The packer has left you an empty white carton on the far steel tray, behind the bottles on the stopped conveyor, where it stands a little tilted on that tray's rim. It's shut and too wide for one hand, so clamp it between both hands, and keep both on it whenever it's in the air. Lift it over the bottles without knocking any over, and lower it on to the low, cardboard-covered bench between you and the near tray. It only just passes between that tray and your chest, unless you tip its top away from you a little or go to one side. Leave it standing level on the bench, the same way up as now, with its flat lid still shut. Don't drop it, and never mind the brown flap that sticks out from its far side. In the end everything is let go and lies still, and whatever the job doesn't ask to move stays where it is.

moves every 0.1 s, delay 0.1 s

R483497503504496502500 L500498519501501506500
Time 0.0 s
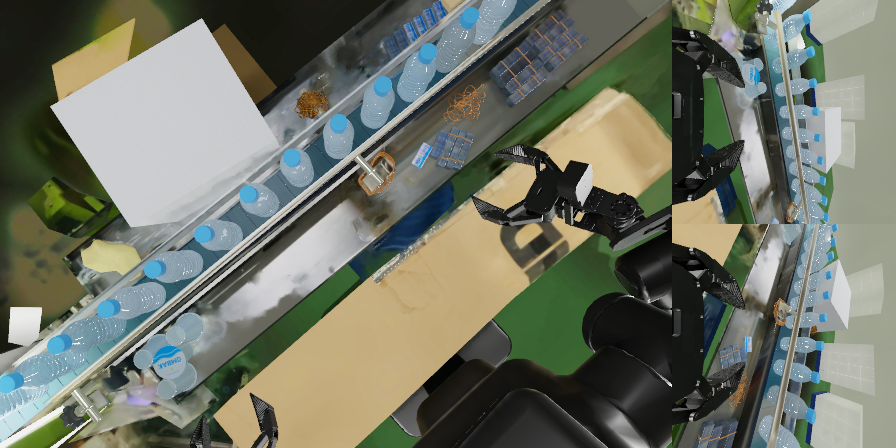C588 R567691285430559540550500587095e654647188 L446688175463556574590501544095e540653083

R466494506507493504500 L500496538501502513500
R452490509510489506500e511509540 L503491555503504515500e469502489
R447485513512487506500e511511550 L502487561503506516500e453507489
R446483513511485505500 L498484559502508516500
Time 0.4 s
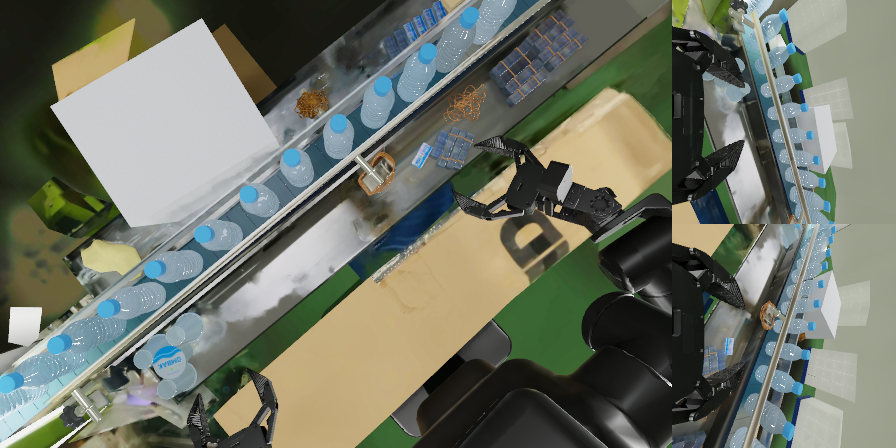C588 R551687288422549538539492592095e655651199 L443685193453546576588521542095e530656082

R446477517512485505500 L493479558502508516500
R448473521513484505500 L485475554501508516500
R449471522514483504500 L482471552501509515500
R452469525514484503500 L476468547500510514500
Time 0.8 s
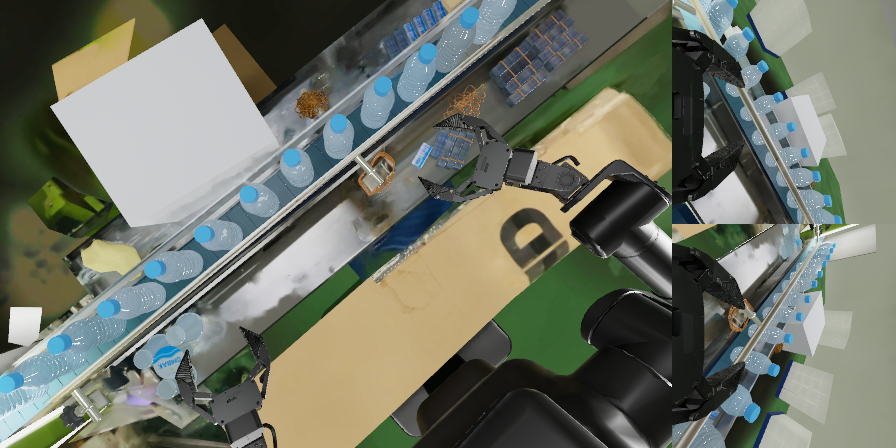C588 R533680294413539528522480595095e654656219 L439678211453536581586537534095e509662085

R453467526513484503500 L472466544499510514500
R454466529513484501500 L467465541498510513500
R455466530514484500500 L465465540497511512500
R456466531514485499500 L460466537496512512500
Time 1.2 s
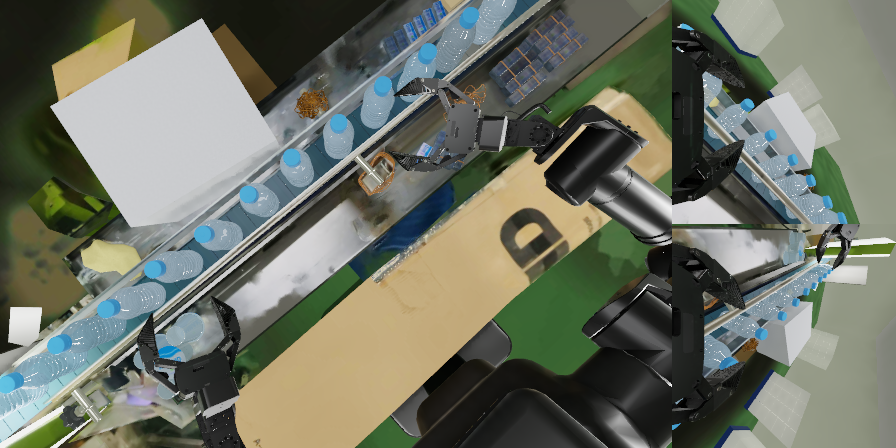C588 R512667305406533511498462593095e644656249 L426664230461531587582555518095e479662096

R457469533514486498500 L458467535495513512500
R457471533514487496500 L455472532493513511500
R457473534513488495500 L454476531492514510500
R458479531513490494500 L454484528491514510500
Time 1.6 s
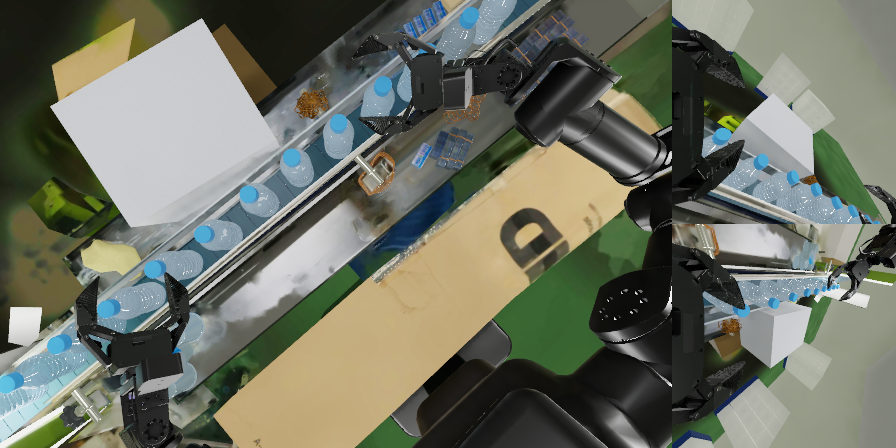C588 R496659316408538499478448583095e628650270 L411655243475535590575566495095e459652108

R459484530512492494500 L454490526490513510500
R460494523510494493500 L459500525489512509500
R461502521510497492500 L463506526489512509500
R462513515509499490500 L469517525489513509500
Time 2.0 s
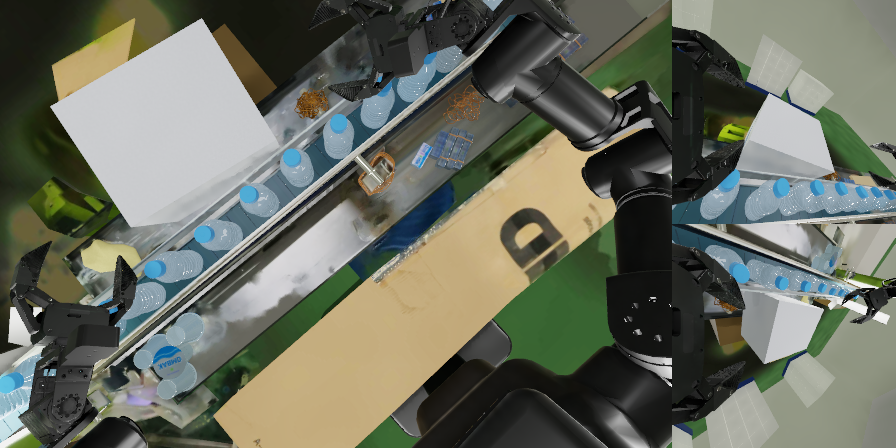C588 R482660326413549499464440571095e609647281 L395656253487548587562572469095e447644123

R464520512508501489500 L471523524489512508500
R468526508507503489500 L476530522489510507500
R471529505506503490500 L481531521490509507500
R475529502505503491500 L486531517492508506500
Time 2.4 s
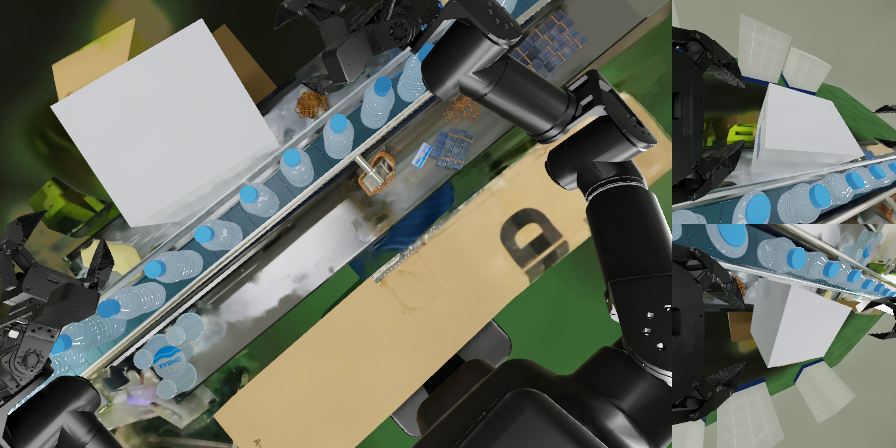C588 R471669331421561507458439567095e596646283 L387666260494559581548573451095e443641141

R479528501504504492500 L490529514493506505500
R484522499503503494500 L492524510495504504500
R487519498502503495500 L495519509496504504500
R491515500502503496500 L496516506497503503500
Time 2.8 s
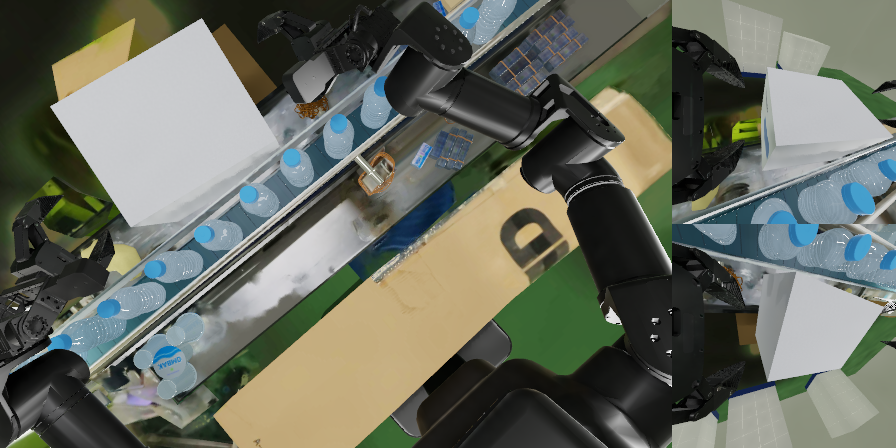C588 R463681332429569515455440566095e585646282 L383679265497566575537570440095e443636156

R491514499502502497500 L497513506497502502500
R495508500 L498507504
R498503499 L499501502
L500499501
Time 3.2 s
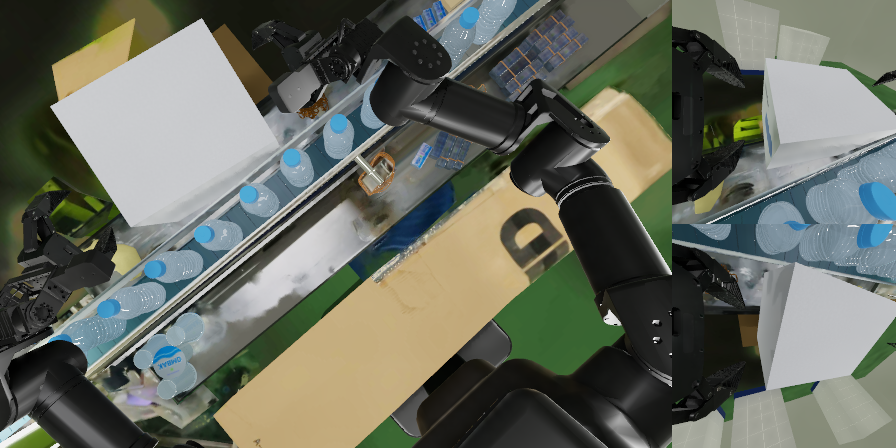C588 R461684331431571517454440566095e582647281 L382683267497568573535569437095e444633162

hold
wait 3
R494505496 L503507506
R487511491 L508514513
R480515484 L515517518
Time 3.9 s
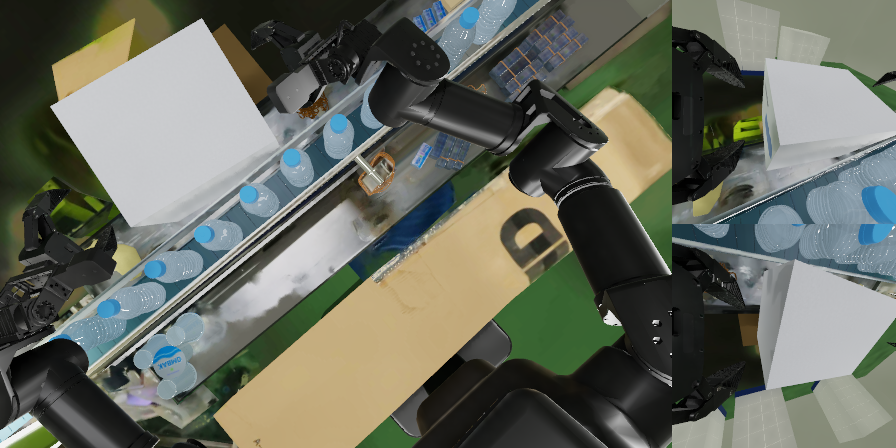C588 R459686330431570518455439565095e580648280 L383685269497568573535570437095e445634164

R478515482 L517517519
R477512481 L520514518
R477508482499499500500 L523510518
R483503487 L518505513
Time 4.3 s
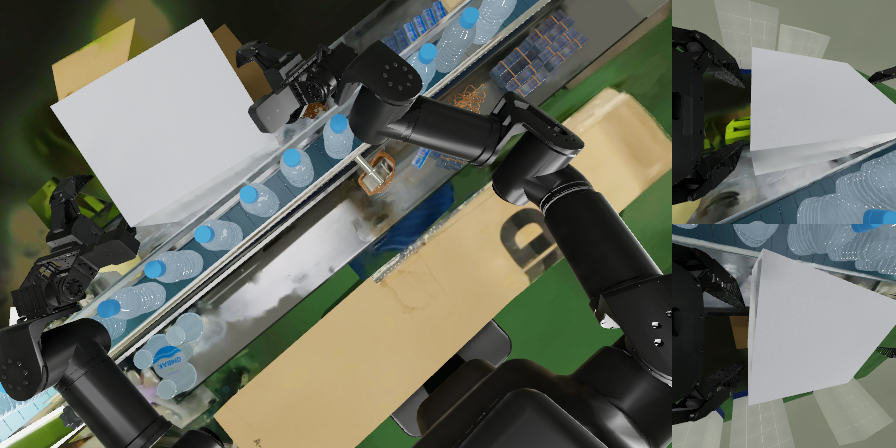C588 R451690323431571517455440566095e574649278 L390690276496568573535570437095e447637165

R488501491 L513502508
R488500488 L514501508
R488499486 L515501508
R488487484499497501500 L516489509
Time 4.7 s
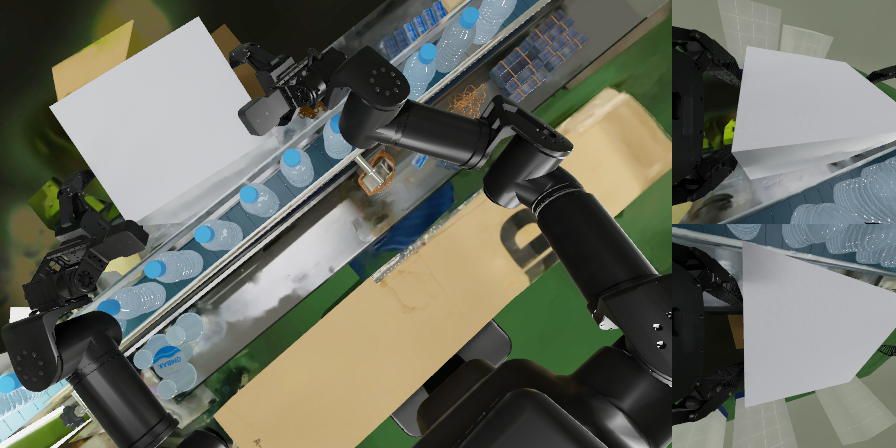C588 R449691325432571520456440567095e571649277 L390690277494568573537569438096e447640164

R488476483499496501500 L517478509
R486460483500496502500 L516462511501503500500
R484448483500496502500 L516452513502503500500
R483440484500495503500 L517443515503504500500
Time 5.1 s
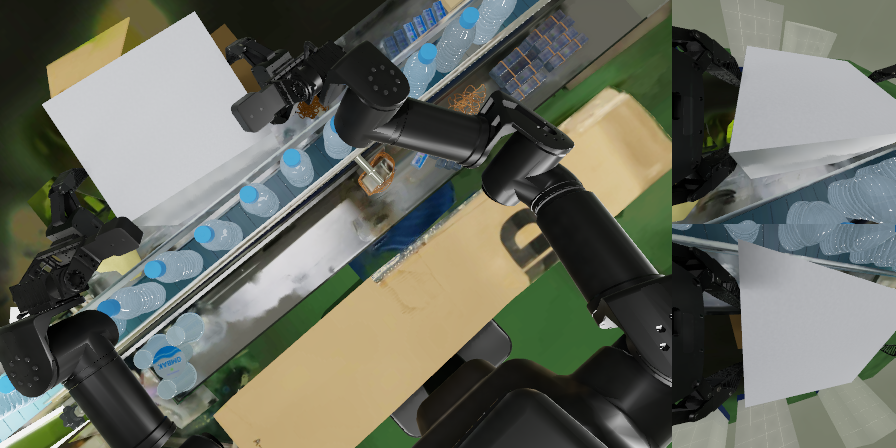C588 R450684324434573519455442568095e570646278 L390683276493570571538567437096e446639162

R483435484500495503500 L517439515503504500500
R483433483500495503500 L517437515502505500500
R482433483500495503500 L518438515502505500500
R482433482501495503500 L519438516502505499500
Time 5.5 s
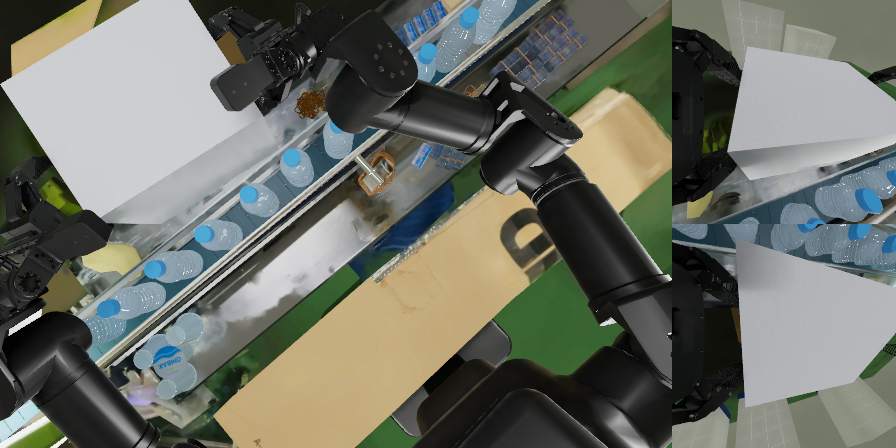C588 R448661325435573519455443569095e566636281 L390659277492571570539567437096e444632164

R484434482500495503500 L521439516502505499500
R485436480500495503500 L523440515502505499500
R486438478500495502500 L524442513502506499500
R488446477500495502500 L526451512502506499500
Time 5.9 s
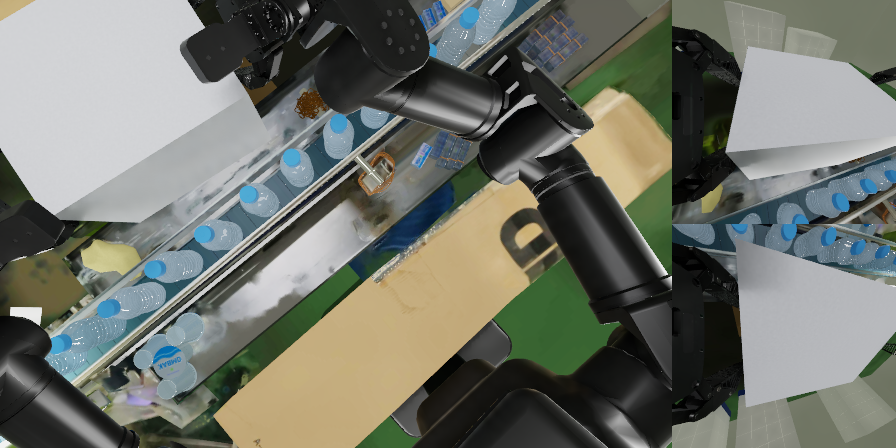C588 R448640324435574518455443569095e562626283 L390638277493571570540566437096e443623167

R490454476500495502500 L527458511501506499500
R490472478500495502500 L527475513501506499500
R488484480500494502500 L525487515502506499500
R487493480500494502500 L524497514502506499500
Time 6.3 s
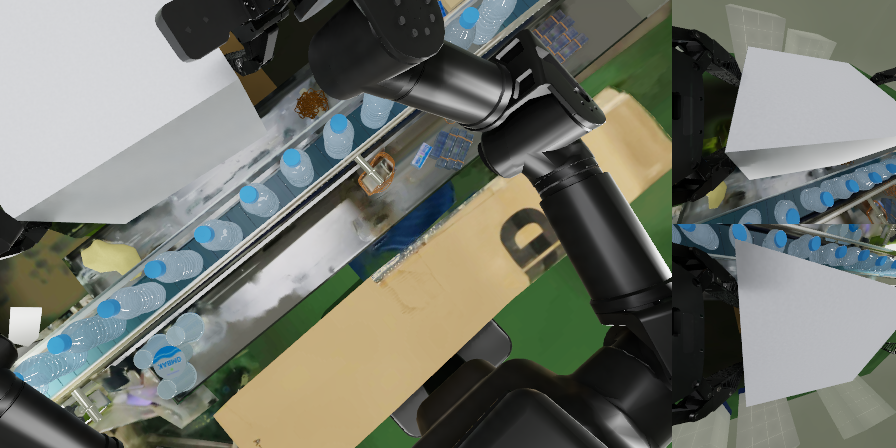C588 R449630324435573518456443569095e560620283 L390629276492571570540566437096e443618168

R487494480500494502500 L524497514502507499500
R487494479500495502500 L524496514501507500500
R488493479500495502500 L524495514501507500500
R488493479500495502500 L524496514501506500500
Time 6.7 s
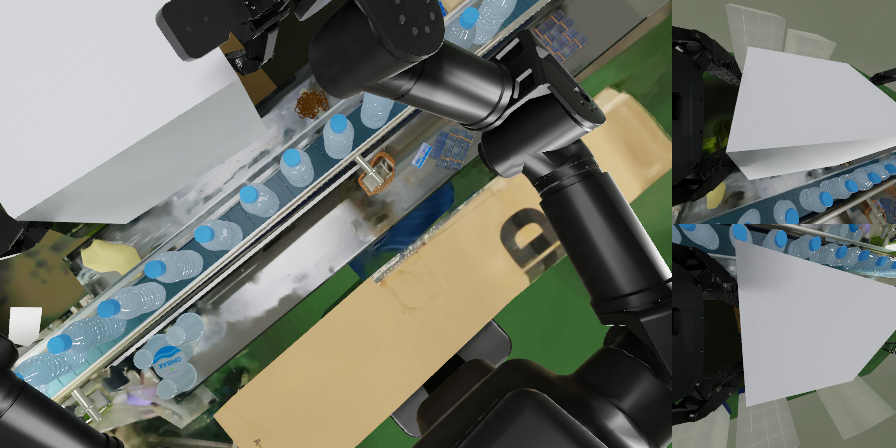C588 R449630324435573518456443570095e560620283 L390629276493571570540566437096e443618168

R487493480500494501500 L524497515501506499500
R487493480500494501500 L524497515501506499500
R487493479500494502500 L524497514502507500500
R487494478500494502500 L524497514502507500500
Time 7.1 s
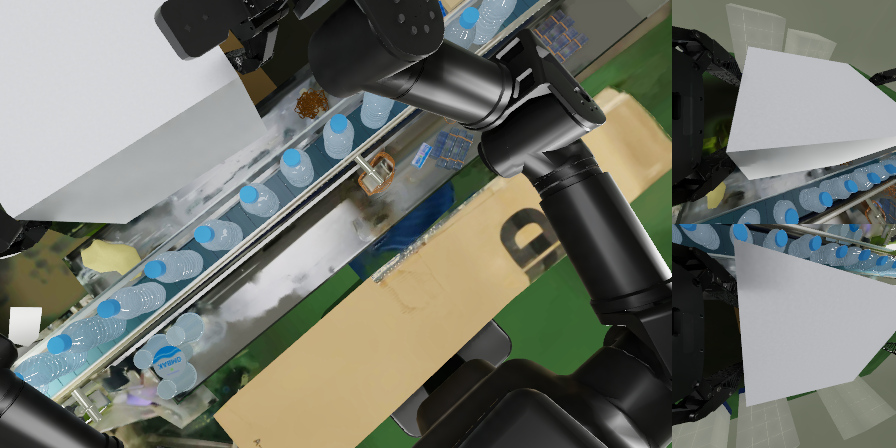C588 R449630324435574519456443569095e560620283 L390629276493571570541566437096e443617168

R487494478500494502500 L524497514501507500500
R488493479500495502500 L524496514501507500500
R488493479500495502500 L524496514501506500500
R488493479500494502500 L524497514501506499500
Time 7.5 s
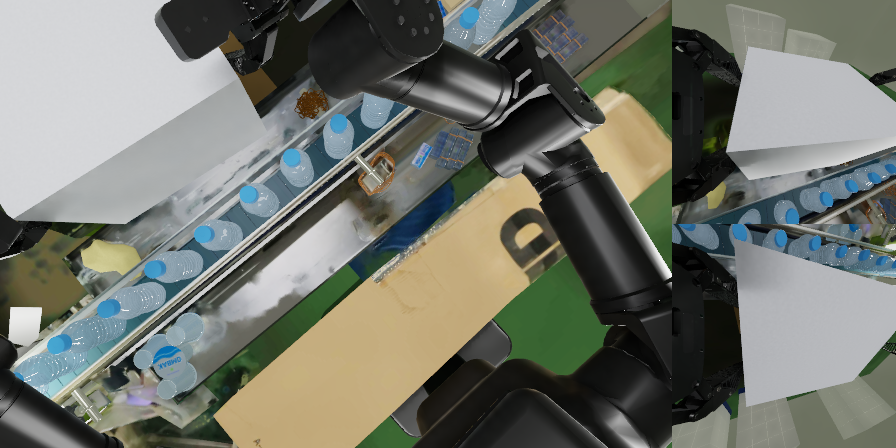C588 R449630324435573519456443569095e560620283 L390629276493571570540566437096e443618168

R488493479500494502500 L524497514501507499500
R488493479500494502500 L524497514502507499500
R488493480500494501500 L524497515502506500500
R488493480500494501500 L524497515501506500500
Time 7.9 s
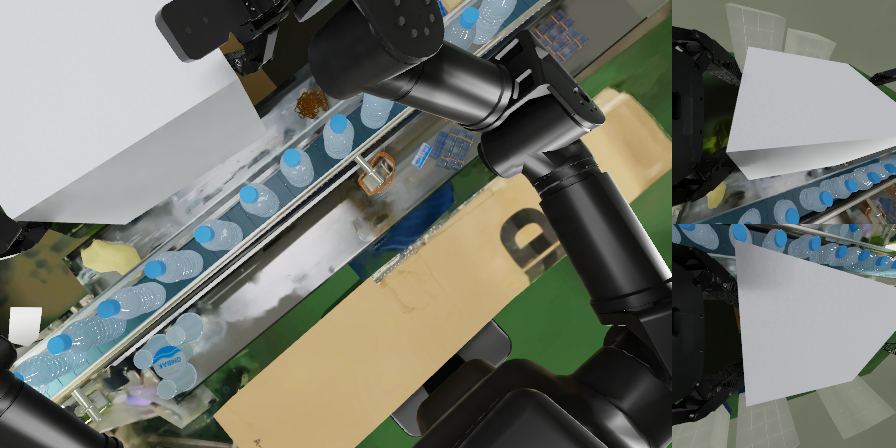C588 R449630324435573519456443569095e560620283 L390629276493571570541566437096e443617168

R488493479500495502500 L524496514501507500500
R487494479499495502500 L523496514501507500500
R487494479500494502500 L524497514501506500500
R487494480500494502500 L524497514501506500500
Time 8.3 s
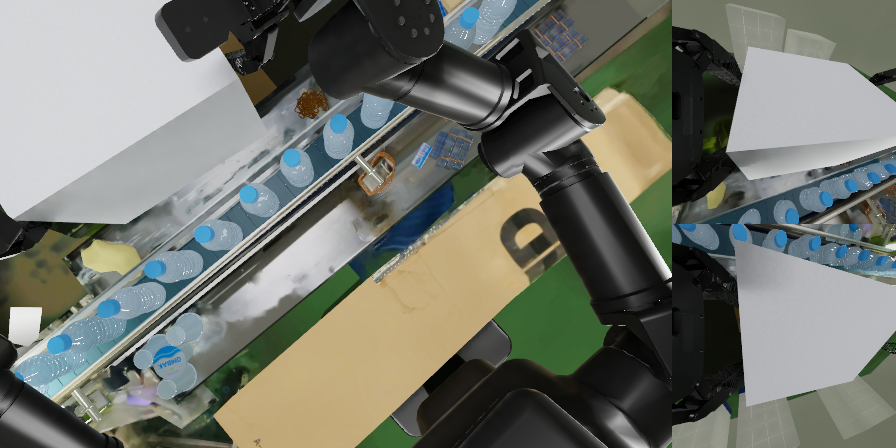C588 R449630324435573519456443569095e560620283 L390629276493571570541566437096e443618168

R488493479500494502500 L524497514501507500500
R487494479500494502500 L524497514502507499500
R487493479500494502500 L524497514502507499500
R488493479500494502500 L524497514501506499500
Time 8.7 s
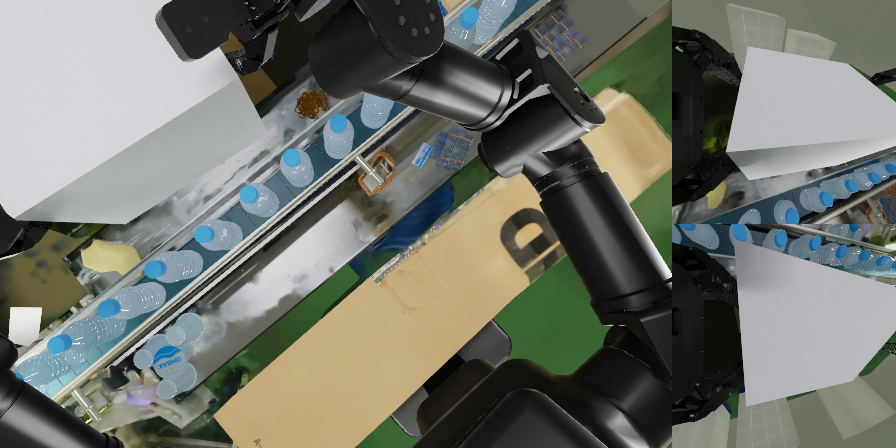C588 R449630324435573519456443569095e560620283 L390629276493571570540566437096e443618168

R488493479500495502500 L524496514501506500500
R488493479500495502500 L524496514501507500500
R488493479500494501500 L524496515502507500500
R487494479500494501500 L524497515502507500500
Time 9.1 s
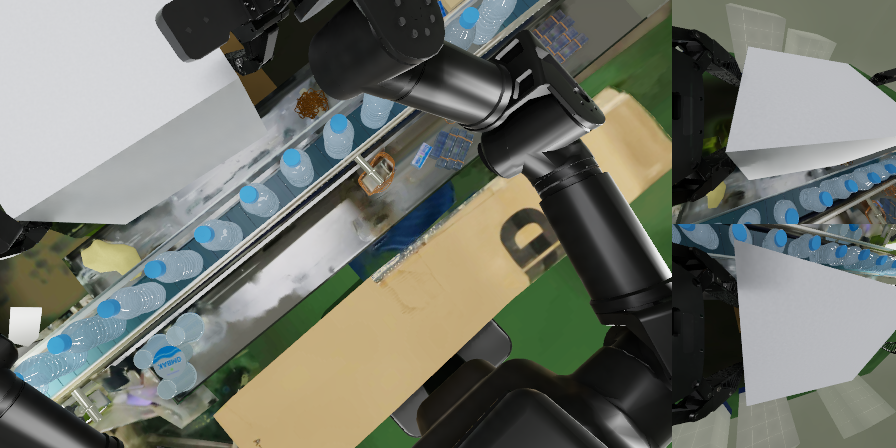C588 R449630324435573519456443569095e560620283 L390629276493571570540566437096e443618168

R487494480499494502500 L524497514501506499500
R487494479499494502500 L524496514501506500500
R488494479500495502500 L524496514501507500500
R488494479500495501500 L524496514502507500500
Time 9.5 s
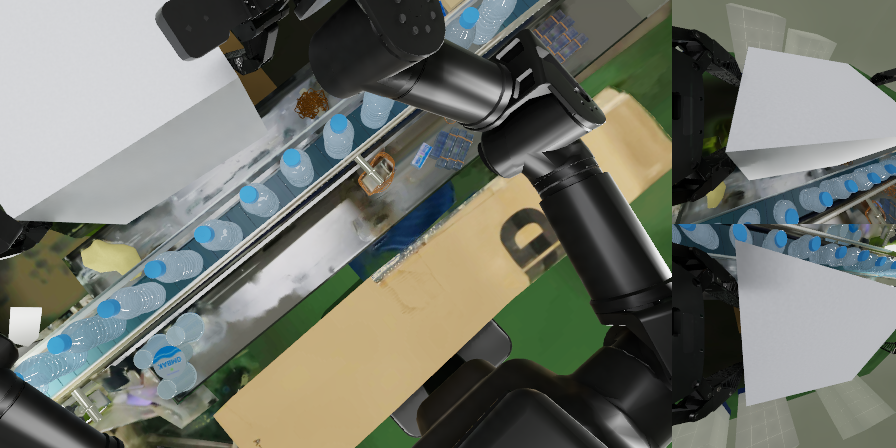C588 R449630324434573518456443569095e560620283 L390629276493571570541566437096e443618168

R487494479500494501500 L524496514502507500500
R487493480500494502500 L524497515501506499500
R487493479500494502500 L524496514501506499500
R487493479500495502500 L524496514501506500500
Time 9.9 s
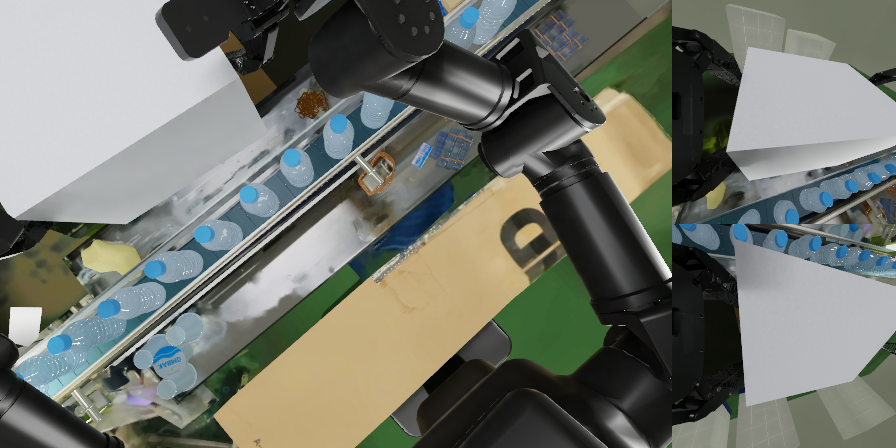C588 R449630324435574518456443569095e560620283 L391629276493571570540566437096e443618168

R487493479500495502500 L523497514501507500500
R487493478500494502500 L523497514501507500500
R487493478500494502500 L523497514501506499500
R487494479500494502500 L524497514501506499500
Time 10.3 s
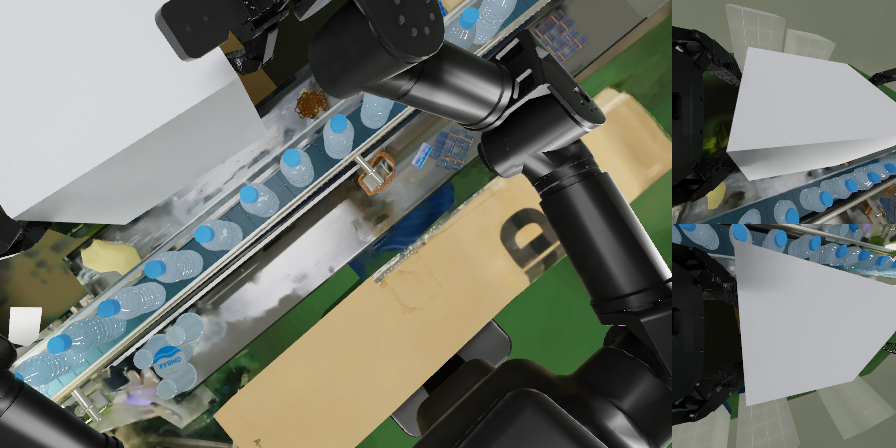C588 R449630324435573519456443569095e560620283 L390629276493571570540566437096e443617168

R487493479500494502500 L524497514501506499500
R488493479500494502500 L524497514502506500500
R488493479500494502500 L524497515502506500500
R487493479500494502500 L524497514501507500500
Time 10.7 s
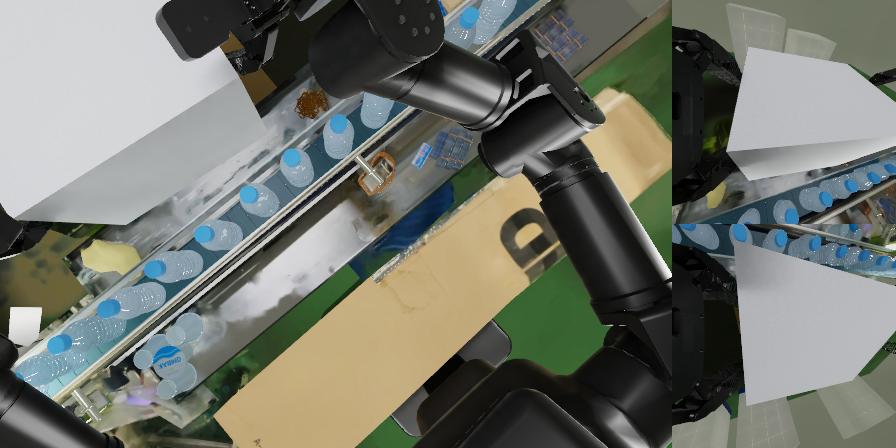C588 R449630324435573519456443569095e560620283 L391629276493571570541566437096e443618168

R487493479500494502500 L523496514501507500500
R487493479500495502500 L523496514501506500500
R487493479500495501500 L524497514501506499500
R487493479500494501500 L524497514501506499500
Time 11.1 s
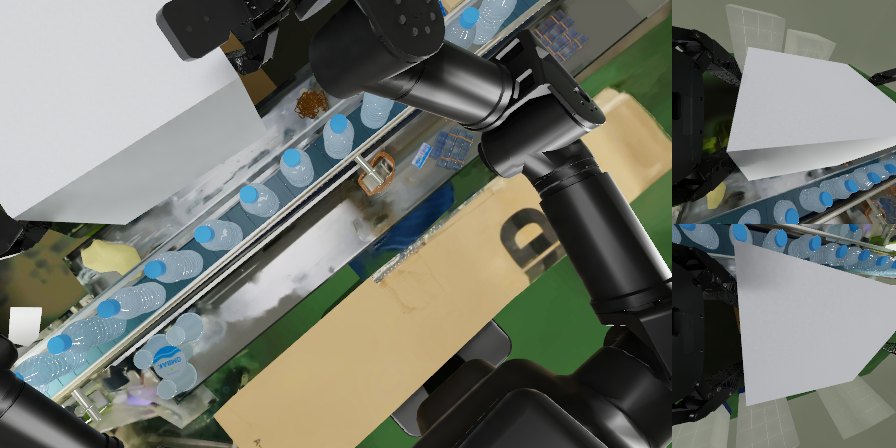C588 R449630324435573519456443569095e560620283 L391629276493571570540566437096e443618168

R487493479500494502500 L523497514501506500500
R487493479500494502500 L523497514501507500500
R488493479500494502500 L523497514501507500500
R488493479500494502500 L524497514501506499500
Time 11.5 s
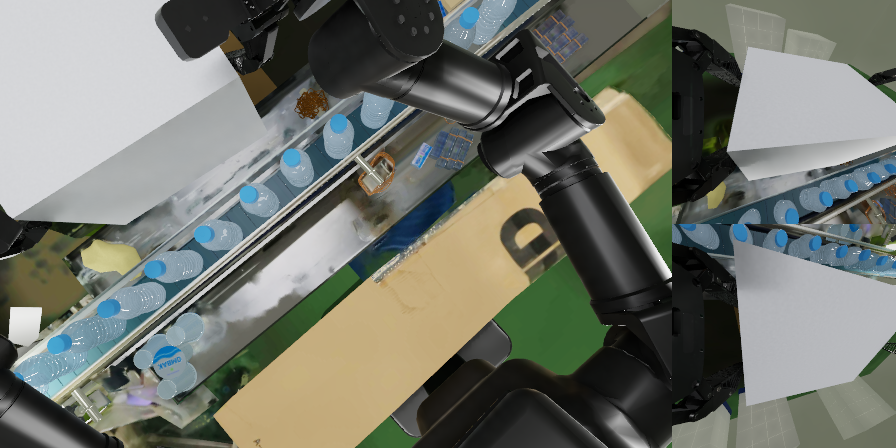C588 R449630324435573519456443569095e560620283 L390629276493571570540566437096e443618168

R488493479500495502500 L524498515501506499500
R488493479500495502500 L524498515502506500500
R488494479500494502500 L524497515502507500500
R487494479500494501500 L524497514501507500500
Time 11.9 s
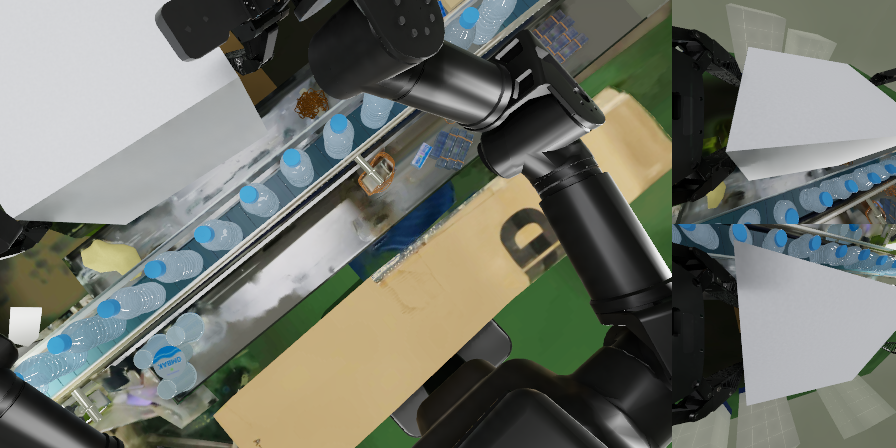C588 R449630324435573519456443569095e560620283 L390629276493571570541566437096e443618168

R487493479500494502500 L524496514501507499500
R488493479499494502500 L524496514501506499500
R488493479499494502500 L524497514501506499500
R488493480500495502500 L524497515502506500500
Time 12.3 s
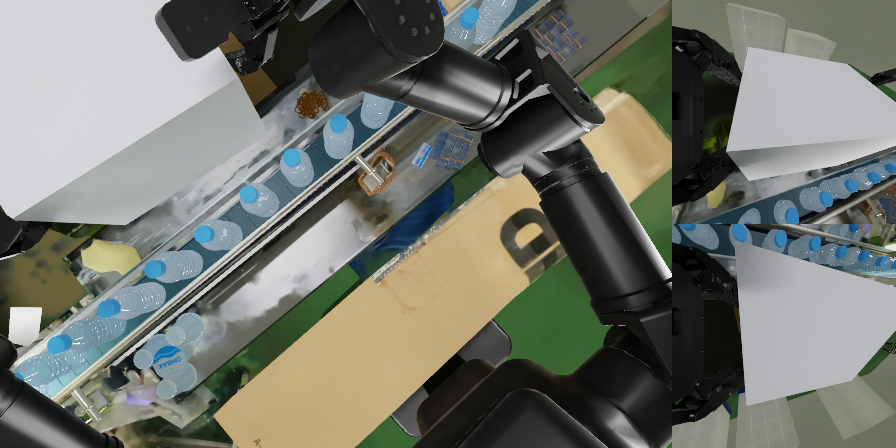C588 R449630324434573518456443569095e560620283 L390629276493571570541566437096e443618168

R488494480500495501500 L524496515502507500500
R488494479500494501500 L524496514501507500500
R487493479500494502500 L524496514501507500500
R487493479500494502500 L524496514501506500500
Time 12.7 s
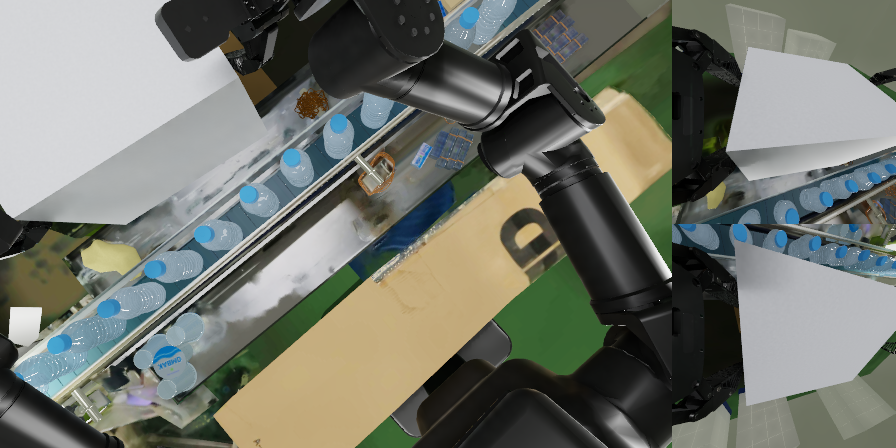C588 R449630324435573518456443569095e560620283 L390629276493571570540566437096e443618168

R488494479500495502500 L524497514501506499500
R488494479500495502500 L524497514501506499500
R493481475499494502500 L529484510502507500500
R498468472499493503500 L534471506502507500500
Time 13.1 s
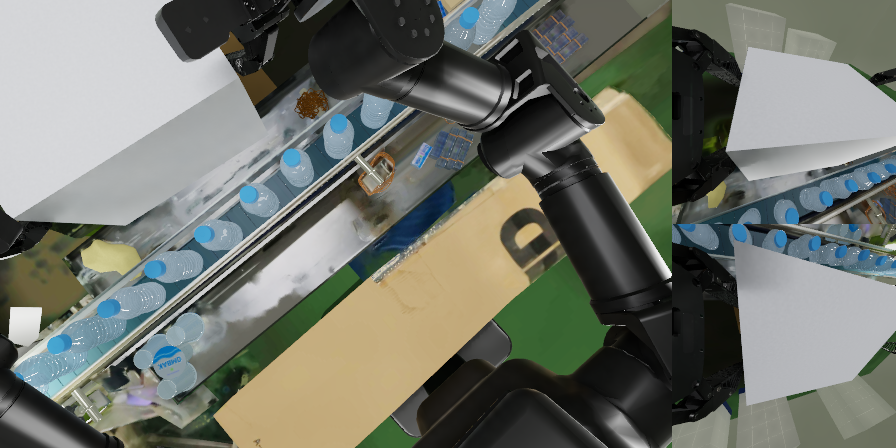C588 R450630323435574518456444570095e561620284 L391628275493572569541565436096e442618167

R510458464499491507500 L546463498504507500500
R520459458499489509500 L557464491505508499500
R522474458497488508500 L560477490505510497500
R520488460496488507500 L557489491505511496500
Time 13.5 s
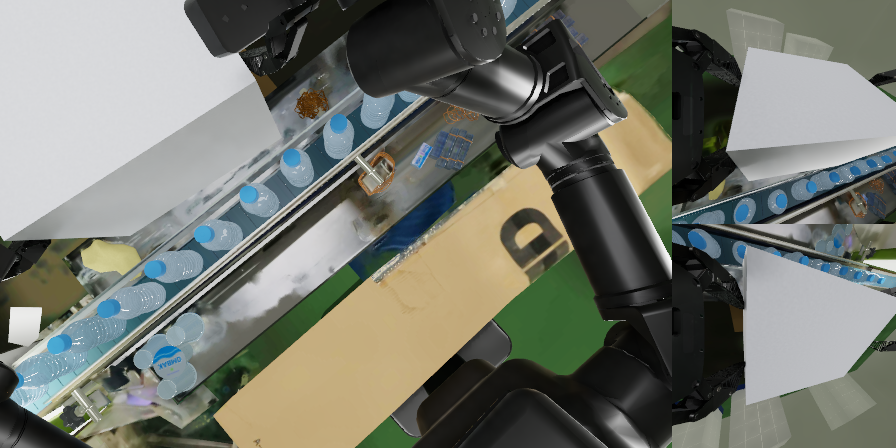C588 R459616315428568512456441568095e569621287 L402616268494569572541568439096e441621161

R520494461496489507500 L555495490504511495500
R511497468497491504500 L544497496502510497500
R511499469497491504500 L543498495503510496500e498507485
R516500465496490505500 L548500490503510494500e498510479
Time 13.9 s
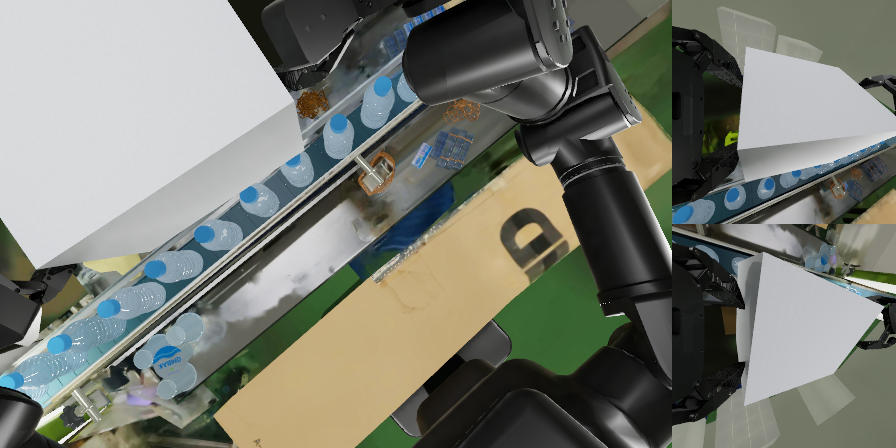C588 R468614309423563504455441568095e578628288 L412614262502566575541568439096e440627153

R522500462496489506500 L551502486503510495500
R513502470497491503500 L541502494502509496500
R513503471497492503500e517511499 L541501493503509496500
R518502467496491504500e521515497 L546501487504510495500
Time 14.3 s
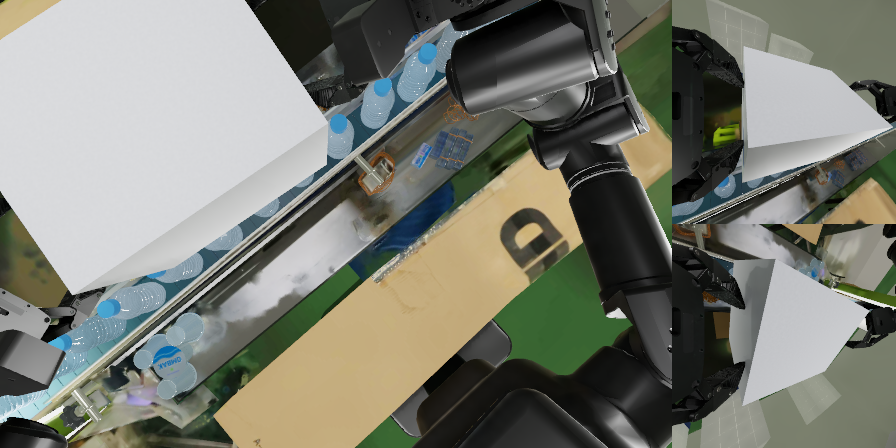C588 R476614303419559497454442567095e585633288 L420615256508564577542567439096e440630146

R524502465496490505500 L551500483504511494500e502513477
R514503472497492504500 L539502491503509496500e501506484
R514503473497492504500 L538502490503509496500
R519502468496491504500 L543501485503509494500
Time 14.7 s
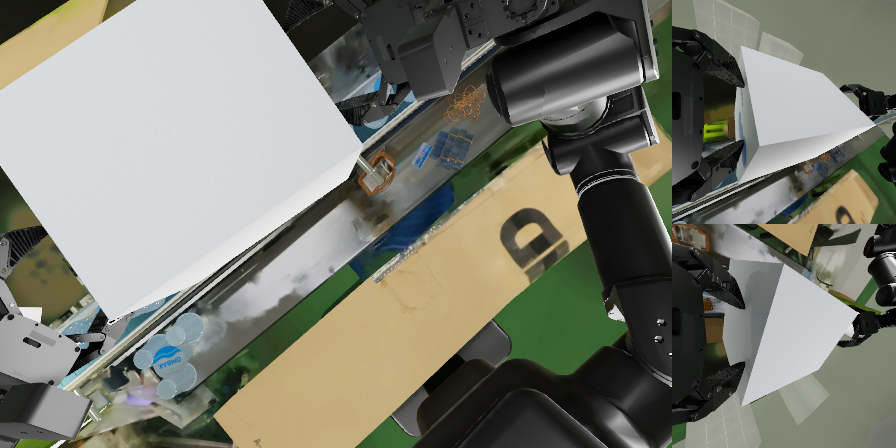C588 R484614297417554489454442567095e593639286 L431615250517559579543567440096e440633138

R525502466496490505500 L548500481504510493500
R515502473497492503500 L536501488503508496500
R515503474497493503500e515511493 L535502488502508496500
R521501470496492504500e519513491 L541500483503509494500
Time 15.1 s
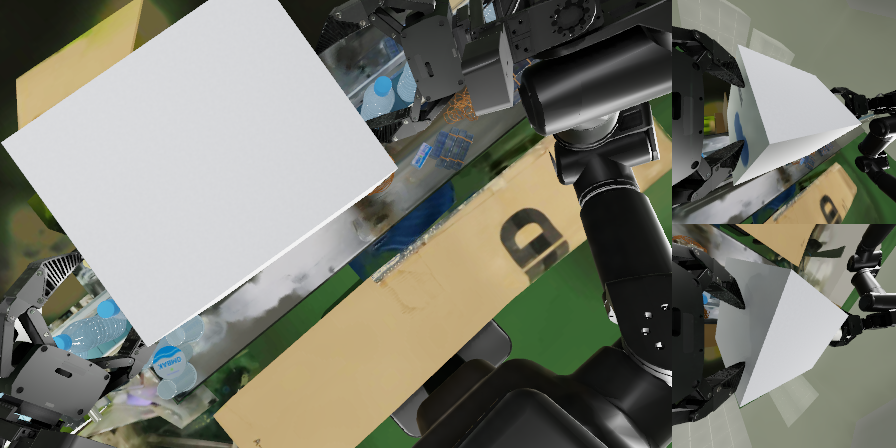C588 R494614289415548480452443567095e600646283 L441615243526555579544566440096e443638131

R526501468496491504500 L546500480504509493500
R516502475498493502500 L534502486503507496500
R516503475497493503500 L533502486503507496500
R521503470496492503500 L539502482503508494500
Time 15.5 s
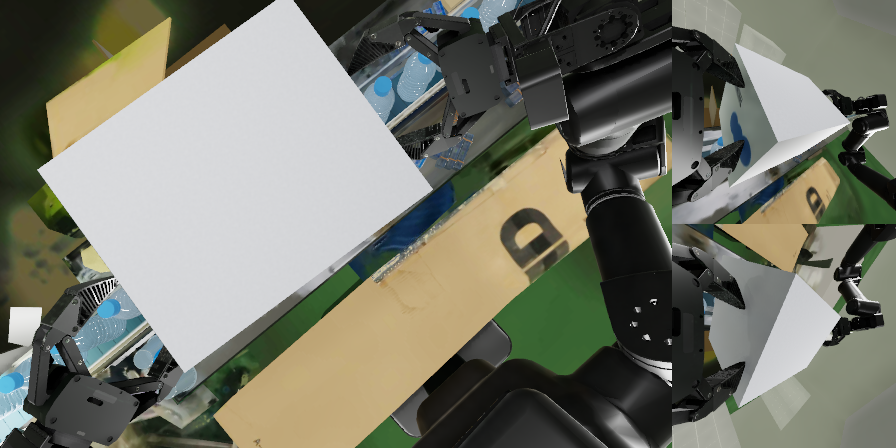C588 R503614283414544473451444566095e606650279 L452615236535549580545566440096e446643125

R526504468495492504500e518517483 L543503478503508494500
R516503475497494503500e516510489 L532502486502506496500
R517507477498495501500 L532504486502506495500
R522508473497494501500 L538506481503507494500
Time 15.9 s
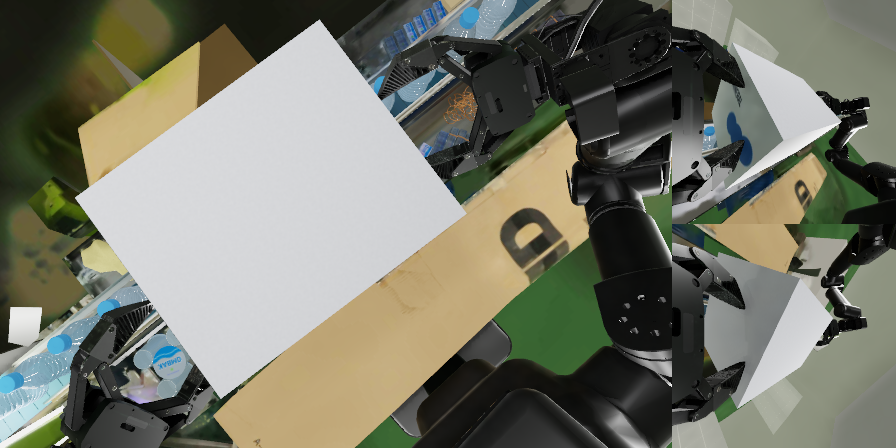C588 R511615277414539467449445567095e612656274 L462616230542544579547564440096e450649121

R526509470496493502500 L541508477503507493500
R516507477497494502500 L530506485502505496500
R515511478497495501500e520509483 L528509485501504496500
R520515474496495500500e526510477 L532514482500505495500
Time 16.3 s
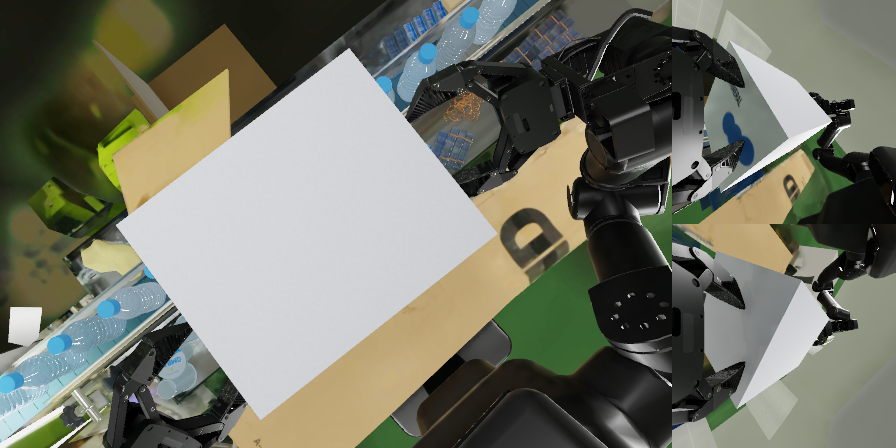C588 R519617271415536462448447567095e616661268 L470618224547539579549563440096e456656118

R525520473496496499500 L537517478500505494500
R516514479497496499500 L527511485500504496500
R513516479498497499500e519506478 L524515486499503497500
R516521476498497498500e526507471 L527520483499503497500
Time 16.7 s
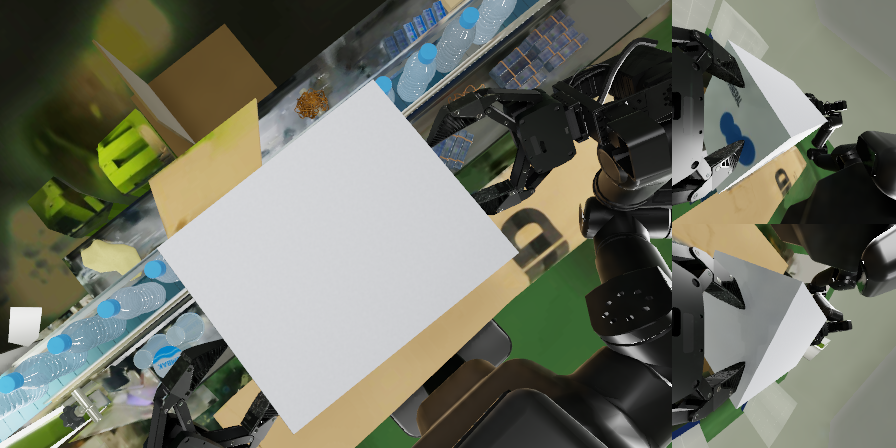C588 R527624265416535458446450568095e624666258 L479624217552536578551559438096e466664113

R520528474497497497500 L531525481498503497500
R513519480497497498500 L523516487499503498500e523507481
R511519480497497499500e521502472 L521517487499502498500e524504478
R513524477497497498500e527500464 L523523484498502498500
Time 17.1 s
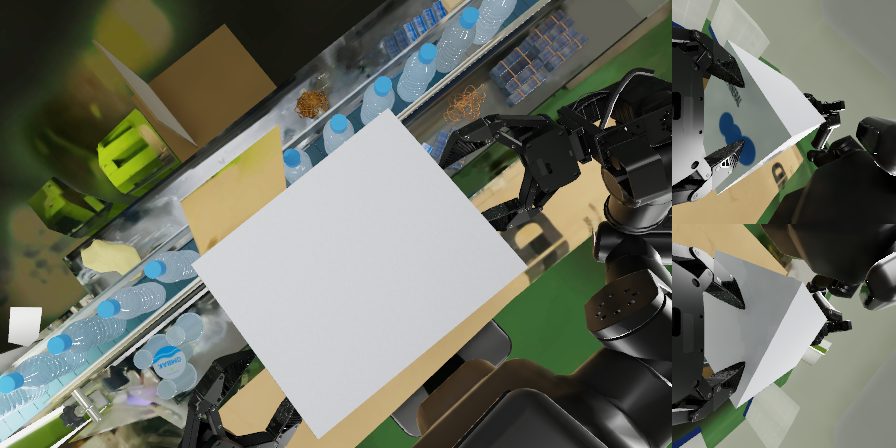C588 R533631260417536457444453569095e631668248 L486631212553536577553557437096e475668107

R517531474496497497500 L526529482497502497500
R511520479497498498500 L520519488498503498500
R509520479497498499500e520494469 L519519489498503498500e526497479
R510525478497497499500e524490464 L520523487498502498500e533494474
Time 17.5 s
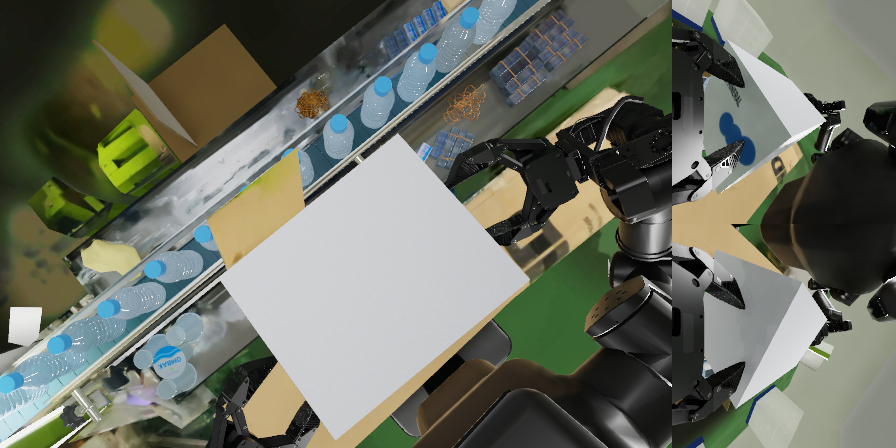C588 R538642255418538456443457570095e639668233 L491641207554538575554553435096e490670099

R513531475495497498500 L523530483497502497500
R509520480496497499500 L519518489499502498500
R507520480496498499500e516487474 L518518490499503497500
R508525480497498499500e519483471 L519524489499503498500e528487479
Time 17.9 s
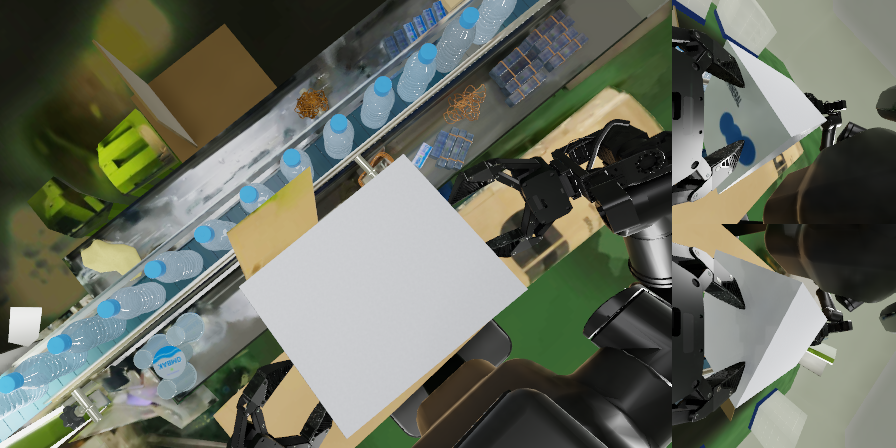C588 R543652250419538455442460571095e645665221 L495652202554539574555550433096e503668091

R511532477495497498500 L522530487498503496500e532482476
R507519481496497499500 L518519491499502497500
R505519482496497500500e511486483 L517519492500502497500
R505525481497498501500e513483482 L517524492500503498500
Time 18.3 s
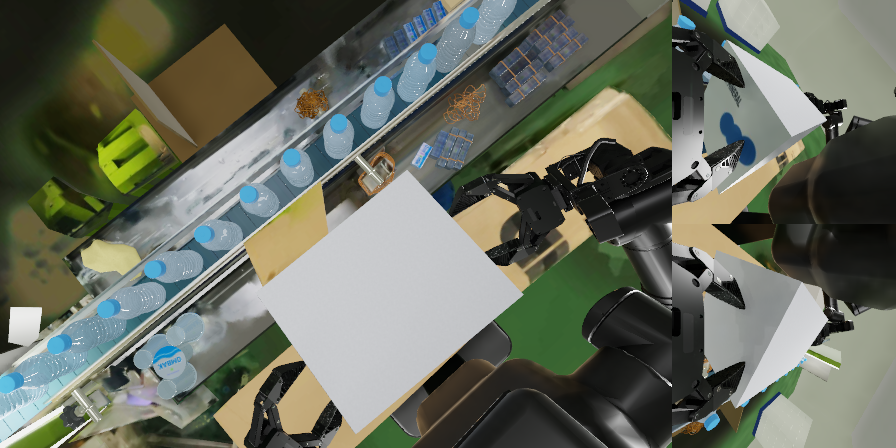C588 R546662247421540454440464572095e650661212 L499661198555540573556547432096e512664086

R508532479496498500500 L519530490499503496500e520486488
R505518482497497500500 L516517493500503497500e510488489
R503517484497497501500e505492493 L515518494500502497500
R502524484498498502500e506491493 L514525495
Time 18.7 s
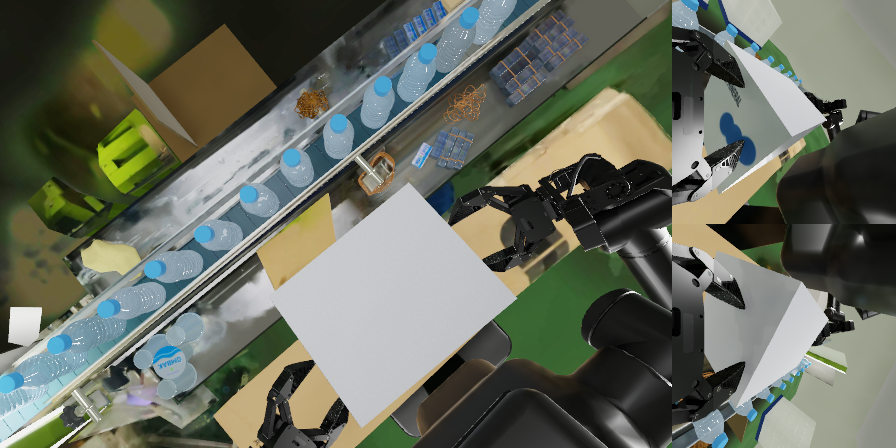C588 R550674243421540453440466572095e653657206 L502673195556541572557545431096e519661083

R504531482497498501500 L516531493501502497500
R502518485497498502500 L514518496501502497500
R501517486498498502500 L513518497502502498500e503495496
R501524486499498503500e500499497 L513525496502502499500e503496497
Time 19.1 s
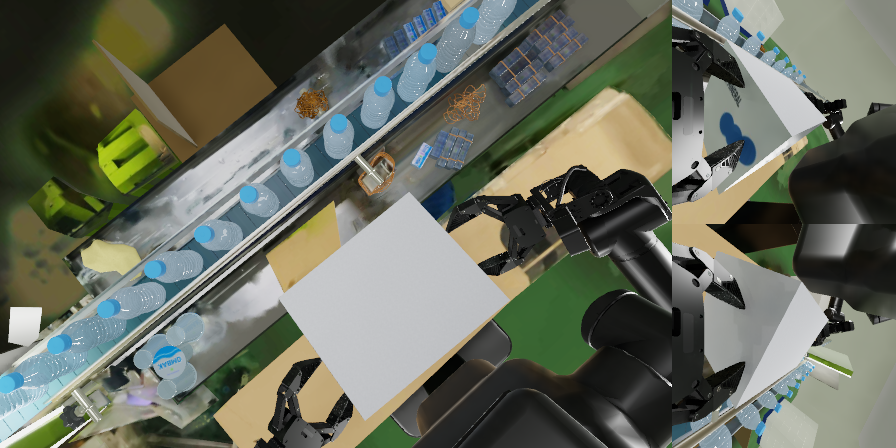C588 R552686241422541453439468573095e654655203 L505684192556541572557544430096e524660083

R502530484499498503500e500500498 L515531494
R500518486499498502500 L513519497
R501516485500498503500 L514518496503502499500
R503521482501498504500 L516524494504502501500
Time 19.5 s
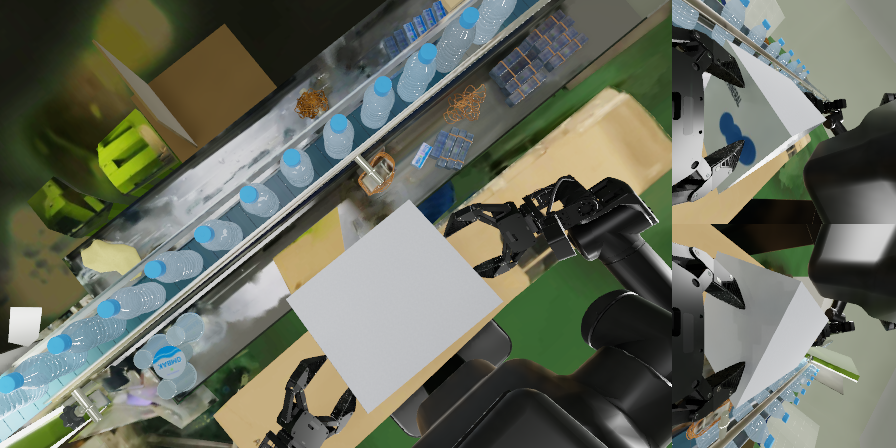C588 R554696238422541453439467573095e653655202 L507694190557541572557544430096e525659082

R505528480500498504500 L518530492504501500500e503498499
R501516485500498504500e500500501 L515517496503501499500e497496496
R504513481501498504500e503496499 L519514491504502500500
R509515476503497505500 L523517487506502502500
